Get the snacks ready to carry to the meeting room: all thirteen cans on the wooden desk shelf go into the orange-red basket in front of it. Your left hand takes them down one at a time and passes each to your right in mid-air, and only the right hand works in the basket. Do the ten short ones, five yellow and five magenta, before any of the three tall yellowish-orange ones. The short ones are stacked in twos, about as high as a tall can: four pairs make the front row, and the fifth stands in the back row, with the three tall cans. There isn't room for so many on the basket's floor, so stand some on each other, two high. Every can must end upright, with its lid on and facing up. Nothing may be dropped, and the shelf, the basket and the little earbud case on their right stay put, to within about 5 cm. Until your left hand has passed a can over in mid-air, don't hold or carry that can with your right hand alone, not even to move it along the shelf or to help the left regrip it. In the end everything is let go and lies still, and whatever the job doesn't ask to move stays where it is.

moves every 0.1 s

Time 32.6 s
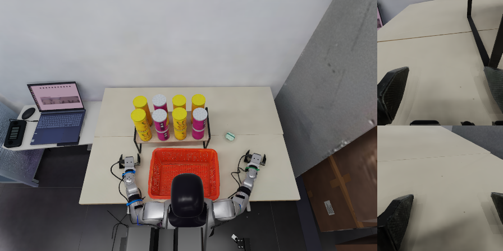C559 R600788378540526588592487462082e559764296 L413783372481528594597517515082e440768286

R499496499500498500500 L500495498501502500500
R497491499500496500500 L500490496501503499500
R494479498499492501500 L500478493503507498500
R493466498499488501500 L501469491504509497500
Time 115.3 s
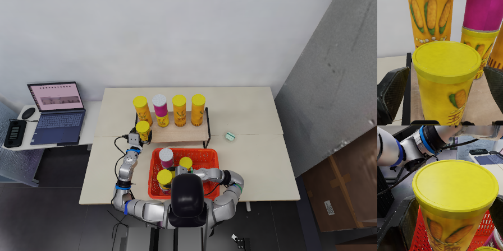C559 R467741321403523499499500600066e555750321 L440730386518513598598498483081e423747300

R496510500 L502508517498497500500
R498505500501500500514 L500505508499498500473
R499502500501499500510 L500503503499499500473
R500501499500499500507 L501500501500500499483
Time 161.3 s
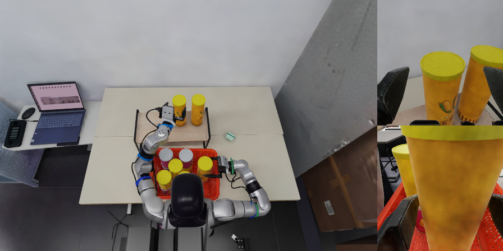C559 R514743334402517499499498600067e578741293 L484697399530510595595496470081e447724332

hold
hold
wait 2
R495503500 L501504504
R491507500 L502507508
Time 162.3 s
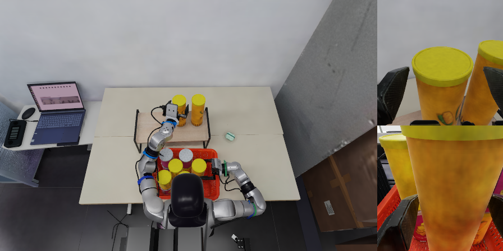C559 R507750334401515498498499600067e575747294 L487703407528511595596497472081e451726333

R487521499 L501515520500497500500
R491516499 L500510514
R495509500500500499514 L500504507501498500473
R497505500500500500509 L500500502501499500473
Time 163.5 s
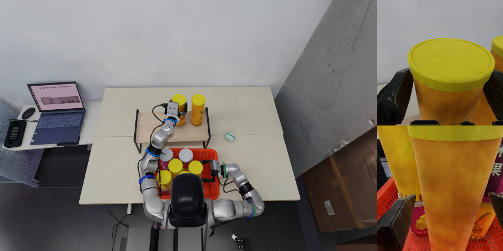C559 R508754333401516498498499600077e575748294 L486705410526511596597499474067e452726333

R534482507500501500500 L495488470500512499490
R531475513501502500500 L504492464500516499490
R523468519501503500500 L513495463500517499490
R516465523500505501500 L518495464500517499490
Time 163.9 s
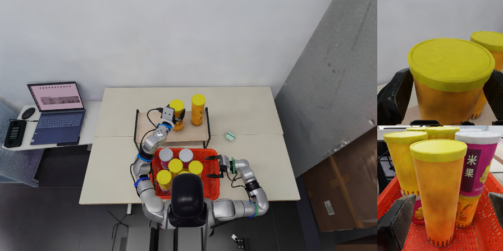C559 R517746338402517501500498600077e577742294 L486703400541512591591499459067e444728331

R513465524499505501500 L522495465500517498490
R511465525499505501504 L522496467500516498490
R510465526499505501500 L524497468500515499490
R510465526499506501500 L527497468499515499490
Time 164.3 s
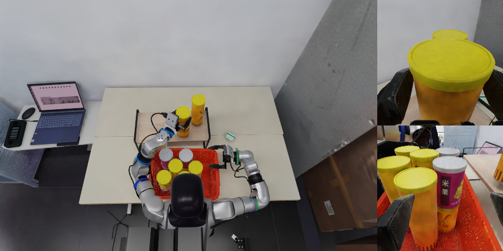C559 R520735346402517505505497600080e578737300 L493703390555511583584499445067e443729330

R508478517498504500500 L518498478499510499490
R508479517498504500500 L520499478499511498490
R508475520498504500500 L523498477499512498490
R509469523499505500500 L528499473499514498490
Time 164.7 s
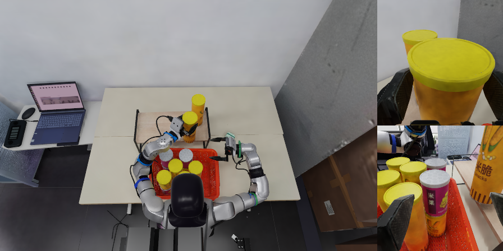C559 R522725353402517509509497600080e576733306 L503702382567511573574498433067e444729331

R508479517498504500500 L520499479499510499490
R508484514497504500500 L517498482500508499490
R507485513498504500500 L516498485499508499490
R506484513499503500500 L516499485499508499490
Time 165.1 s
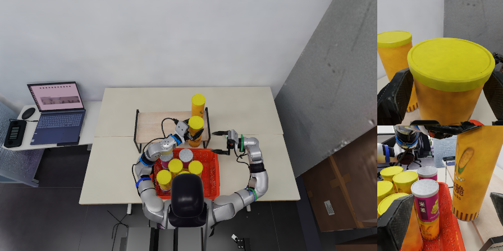C559 R523718358402517513512498599080e575729311 L509702376574511566567498426067e446730331

R506487512 L513499488499506499490
R505490510499502500500 L511500490499505499490
R505492508 L510499491499505499490
R504493506499502500500 L508499493499504499490
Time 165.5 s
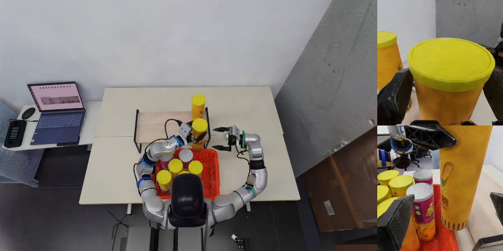C559 R525715362403517514514499599080e573726314 L513702373578511562562498422067e448730332

R503492506 L507499493499504499490
R502492506500502500500 L507499493499504499490
R502492506 L507498493499504499490
R502494504 L505498495
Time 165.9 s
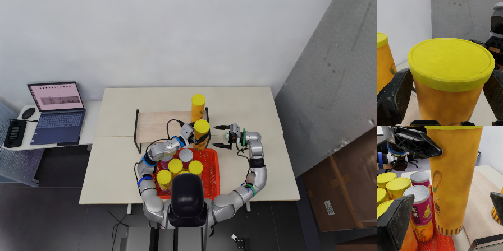C559 R525713363403518516516499599080e573725315 L515702371580512559560498420067e449730332

R502496502e501493499 L503499497
R501498500e502494497
R500496500
R500496500
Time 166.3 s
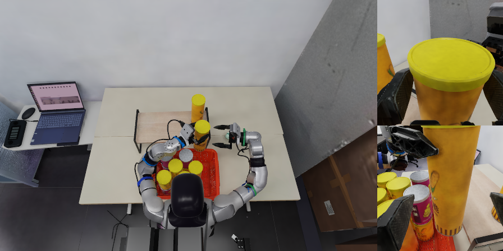C559 R525713364403518515515500599080e573724315 L516702371580512559559498419067e449730332

R501495500
R501496500
R500496500
R500498500
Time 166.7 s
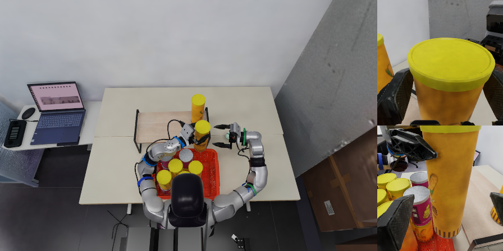C559 R525712364403518515516499599080e573723315 L516702370581512558559497419067e449730332

hold
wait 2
R495500501
R490500502
R478502503
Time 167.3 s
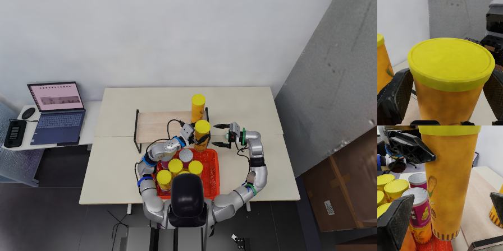C559 R524712364403517517517498599080e572723316 L516702370581511558559497419067e449730332

R469504505
R466505505
R469504505
R477504503
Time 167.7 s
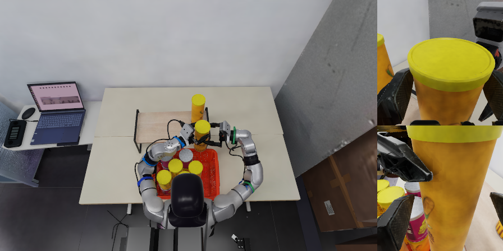C559 R514712366403517516516498599080e570725319 L516702370581511558559497419067e449730332

R483504502
R491503500500500500474
R495502499500499500474
R498502499500499500484
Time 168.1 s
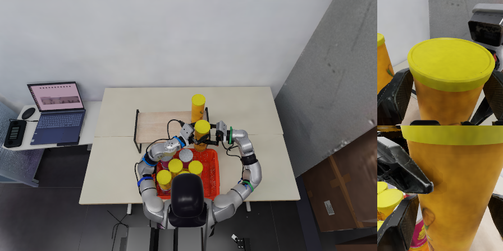C559 R510713366403517516516498599067e569725320 L516702371580511558559496419067e449730332

R498501500500500500487
R498502500500500500487
R498501500500500500487
L499499499501500500516
L499499499501500500516
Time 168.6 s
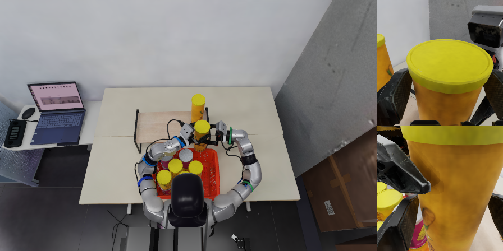C559 R510713366403517516516498599067e569725320 L516701370581510558559496419075e449730332

L495500496500500501512
L489503495
L480504488
L472504484499499501500
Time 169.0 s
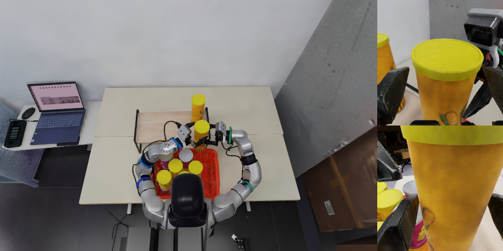C559 R510713366403517516516498599067e569726320 L511701368580510558559496419081e446730331

R507501498 L474502486500497501500
R513502496500499500490 L480501491500495501500
R524502489500497500490 L489501499499494501500
R532501484501496500490 L492502505499493501500e504502501
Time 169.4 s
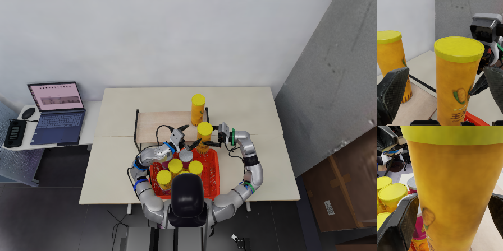C559 R513715365403518514514500599067e570726318 L505700365578510562563497422081e441731329

R524500488 L496503506499495501500e506503503
R518500481502497501490 L497501510499493501500
R515502472502497501490 L496501515499490502500
R516503466501496501490 L499501516499490502500
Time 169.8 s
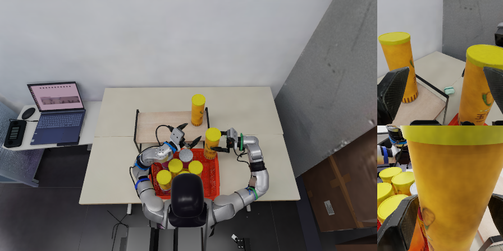C559 R523719357403520512513501599067e576726309 L504699367572510569569497428081e444730330

R506499461503495502490 L501502523499489501500
R500498459503495502490 L502501530499487501500
R497499456504495502490 L501500536499484501500
R495492470505496502490 L499501526499488501500e516498505
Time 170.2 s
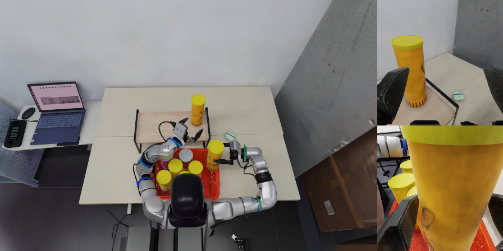C559 R526723344402520508509504600067e580724296 L505698375563510577578496437081e448728332

R493491471506496503490 L500502529499488501500e517498505
R491493468505497502490 L501500534500487502500
R491500462503497501490 L501499540500485502500
R491493472506497501490 L501501531500488502500
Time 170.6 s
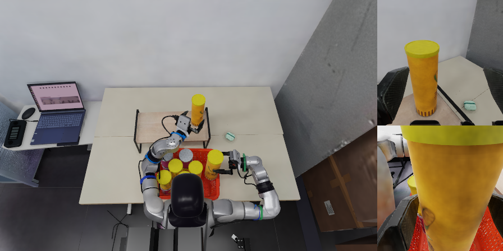C559 R524723334402517506506503600067e581725288 L506697384553510584585496447081e454727334

R493495478505498500490 L501502527500490502500
R494501481 L501501524500491502500
R494504481 L502501522500492502500
R495503484 L501501519500493502500
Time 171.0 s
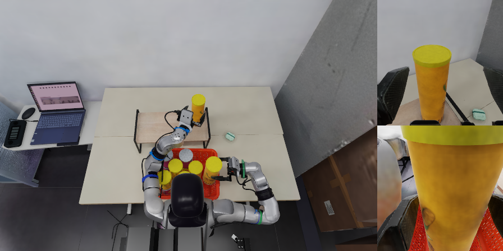C559 R521722325401517504504498600067e581730282 L507697393544511589590495456081e458724335

R496503488 L501501516501494502500
R498503491 L500500513501495501500
R498503492 L500500510501496501500
R499503493 L500499509501496502500
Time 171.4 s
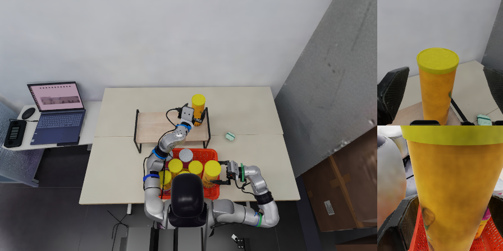C559 R520723321402517504504497600067e581732280 L507697397540511591592495460081e460723335

R498503493 L501499509501496502500
R498503493 L501499509501496502500
R499503496 L501500506501498502500
R500502498 L500500503
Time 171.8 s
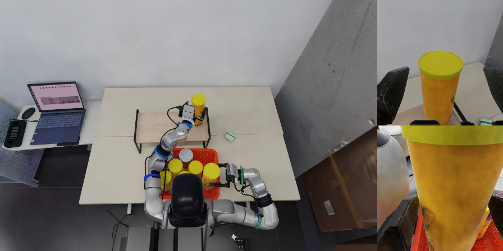C559 R519724319402518504504497600067e580733278 L507697399537511592593495463081e462722335

hold
R502501501
R502501501497500501490
R502501501497500501490
hold
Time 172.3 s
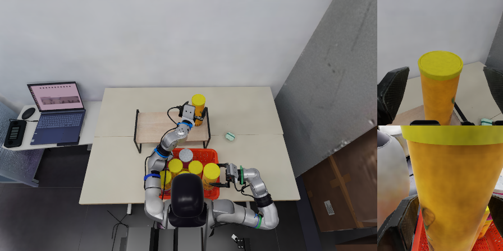C559 R519724319402518504504498600067e580733278 L508697399537511592593496463081e462722335

hold
hold
hold
hold
R499506500 L501501502
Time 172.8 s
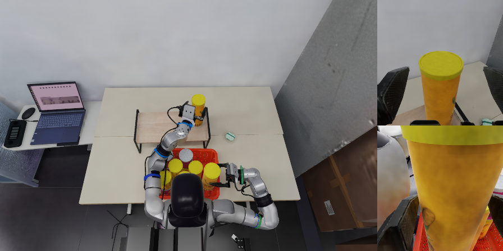C559 R519724319402517504504499600067e580733278 L507697399537511592593497463081e462721335

R498512500 L502503505500499500500
R496524500 L503507509500498500500
R494534499 L505509512500497499500
R492540499 L506512516500497499500
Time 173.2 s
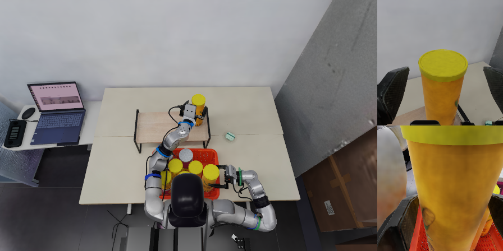C559 R519732320401516505505500600067e579738276 L508700403534511593594497466081e464722335

R492542499 L506515519500496499500
R491542498 L506515520500496500500
R491542498 L506513519501496500500
R492538498 L504510516501497500500
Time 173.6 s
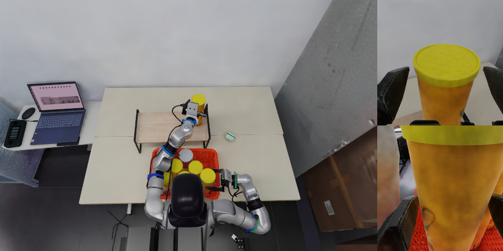C559 R516746320401516505505500600067e576745274 L510705409530511595595497470081e468722335

R493533498 L503509512
R495523497 L502506508501498500500
R495516498 L503504506
R496507497502498500514 L503501503501500500473
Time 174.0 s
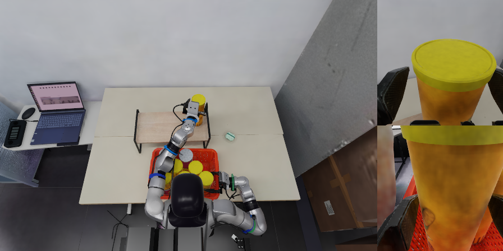C559 R515754320402517505505501600067e573749274 L510707412528511595596497472081e471722334

R497502498502499500509 L502500501501500500473
R498500498502499500506 L503499499501501500483
R498500498 L503499499501501500488
R498500498 L503499499501501500488
